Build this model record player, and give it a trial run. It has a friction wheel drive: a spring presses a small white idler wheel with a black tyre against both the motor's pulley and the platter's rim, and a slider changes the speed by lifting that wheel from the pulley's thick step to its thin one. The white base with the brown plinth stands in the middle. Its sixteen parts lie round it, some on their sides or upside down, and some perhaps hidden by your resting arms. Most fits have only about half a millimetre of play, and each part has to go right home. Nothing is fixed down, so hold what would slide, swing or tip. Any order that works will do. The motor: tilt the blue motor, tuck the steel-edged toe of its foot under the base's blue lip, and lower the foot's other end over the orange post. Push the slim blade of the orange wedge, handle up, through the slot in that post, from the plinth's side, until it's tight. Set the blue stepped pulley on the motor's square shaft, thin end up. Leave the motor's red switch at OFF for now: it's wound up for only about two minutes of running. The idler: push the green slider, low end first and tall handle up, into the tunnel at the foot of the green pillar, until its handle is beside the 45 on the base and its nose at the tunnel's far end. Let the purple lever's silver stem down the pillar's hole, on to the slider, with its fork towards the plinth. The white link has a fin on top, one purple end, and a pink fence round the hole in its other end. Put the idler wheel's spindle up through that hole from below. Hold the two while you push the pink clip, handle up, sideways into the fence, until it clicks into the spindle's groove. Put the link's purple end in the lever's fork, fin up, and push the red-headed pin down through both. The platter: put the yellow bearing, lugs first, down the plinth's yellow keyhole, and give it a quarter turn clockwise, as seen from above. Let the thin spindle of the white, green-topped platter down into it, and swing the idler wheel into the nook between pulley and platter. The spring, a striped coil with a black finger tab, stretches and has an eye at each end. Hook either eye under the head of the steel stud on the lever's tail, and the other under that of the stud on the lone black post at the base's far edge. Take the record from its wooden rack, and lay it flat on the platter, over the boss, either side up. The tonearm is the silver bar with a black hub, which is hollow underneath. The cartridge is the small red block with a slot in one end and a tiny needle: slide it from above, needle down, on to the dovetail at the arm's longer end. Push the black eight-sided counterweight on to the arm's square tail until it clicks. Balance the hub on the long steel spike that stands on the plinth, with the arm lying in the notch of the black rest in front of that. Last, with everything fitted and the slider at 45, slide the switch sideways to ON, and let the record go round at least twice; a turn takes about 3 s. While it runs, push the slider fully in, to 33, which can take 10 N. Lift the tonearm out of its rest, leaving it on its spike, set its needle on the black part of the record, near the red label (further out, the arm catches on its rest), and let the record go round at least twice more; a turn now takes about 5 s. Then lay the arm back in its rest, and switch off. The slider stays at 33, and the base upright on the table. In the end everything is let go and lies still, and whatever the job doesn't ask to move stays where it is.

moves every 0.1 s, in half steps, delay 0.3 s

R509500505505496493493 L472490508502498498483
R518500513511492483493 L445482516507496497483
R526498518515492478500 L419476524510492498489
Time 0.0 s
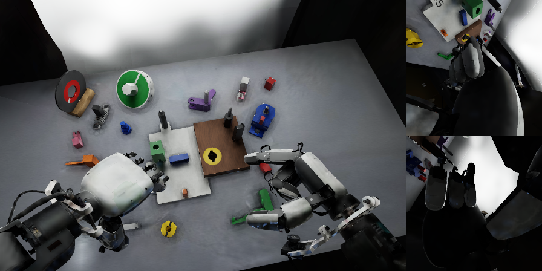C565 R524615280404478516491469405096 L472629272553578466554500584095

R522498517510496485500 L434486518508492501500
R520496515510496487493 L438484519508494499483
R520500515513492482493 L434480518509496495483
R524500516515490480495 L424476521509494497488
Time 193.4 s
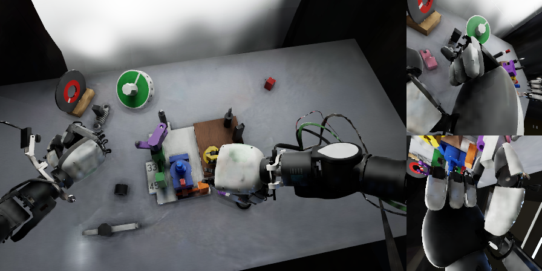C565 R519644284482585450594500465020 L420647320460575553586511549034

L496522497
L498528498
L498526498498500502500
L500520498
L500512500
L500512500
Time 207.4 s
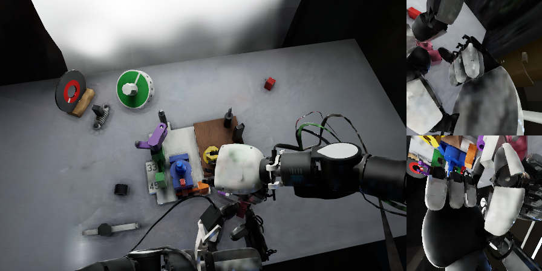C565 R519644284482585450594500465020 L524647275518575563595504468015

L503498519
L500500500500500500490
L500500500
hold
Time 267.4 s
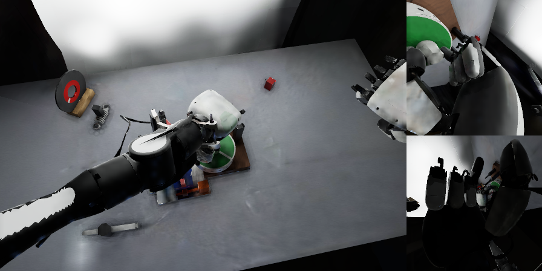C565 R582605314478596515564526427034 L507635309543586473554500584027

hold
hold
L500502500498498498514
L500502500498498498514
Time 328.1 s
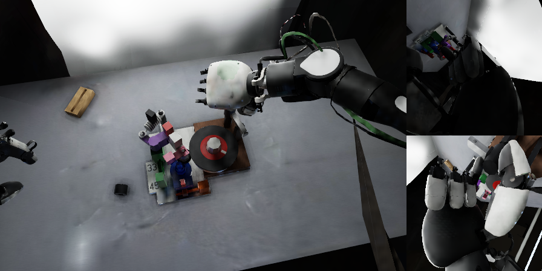C565 R517631332494598481597501475031 L422612285567574490542474587034

R525466522498526510500
R534486527498534512500
R542496529494540511500
R544502527494540511500
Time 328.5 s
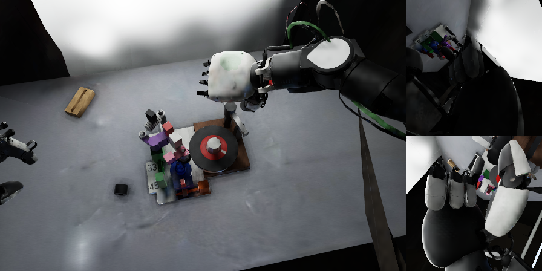C565 R518624332491597479595502470031 L422612285567574490542474587034

R542502527496538512500
R543504525494540513500
R543504525492540511500
R542506527492540511500
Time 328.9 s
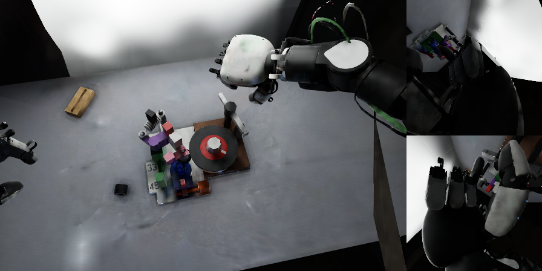C565 R524623337478595479586509449031 L422612285567574490542474587034

R540504528496538512500
R539506526494540511500
R541508524492542513500
R542508527495540509500
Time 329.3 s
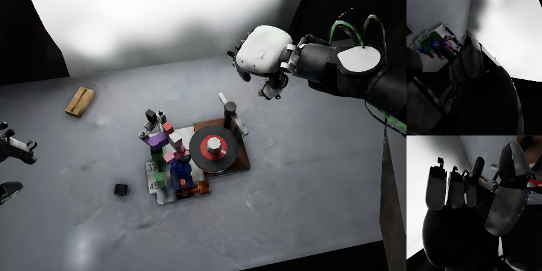C565 R532623342463592483566513426031 L422612285567574490542474587034

R539510526494540511500
R535512525494538511500
R537514526497538510500
R540516526499538508500
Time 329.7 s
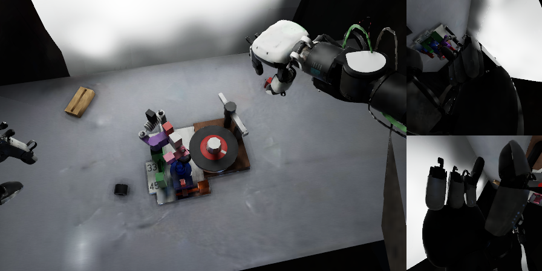C565 R538624347452587490543513411031 L422612285567574490542474587034

R537520526497538508500
R535522525495540507500
R529526523495540509500
R525528520495540509500
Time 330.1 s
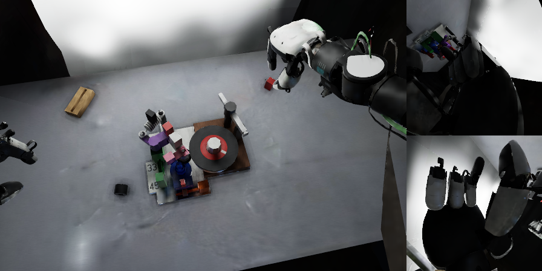C565 R546627352443582501516512402031 L422612285567574490542474587034

R526532518495540507500
R522534517495540507500
R518540515495540505500
R512544512493540505500
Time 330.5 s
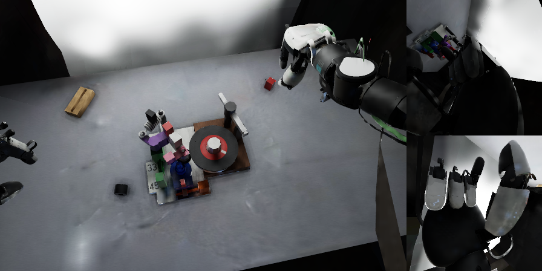C565 R552630356441580513492510401031 L422612285567574490542474587034

R503530507495524503500
R497528504497520504500
R499528504497522504500
R504530503496524501500
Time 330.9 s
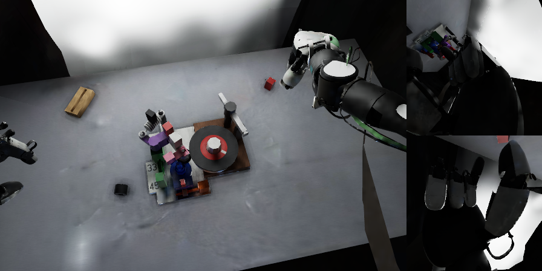C565 R557637359443577527462505408031 L422612285567574490542474587034

R498520502498514502500
R496516501500512502500
R498516500500514500500
R500518500498514500500
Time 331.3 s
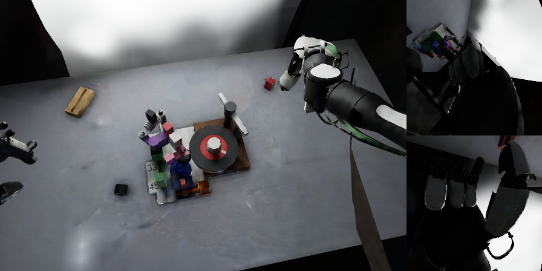C565 R557642360445577534450502414031 L422612285567574490542474587034

R498518500498514502500
R496518499498514502500
R498516500498512502500
R496510499500506500500
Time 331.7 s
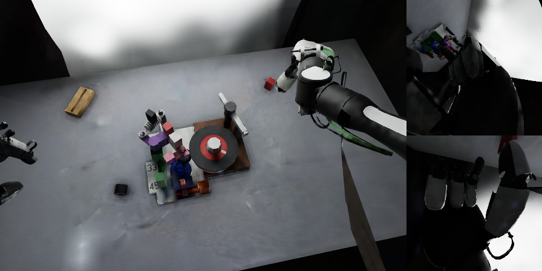C565 R558645360448576538442501418031 L422612285567574490542474587034

R496506499
hold
hold
hold
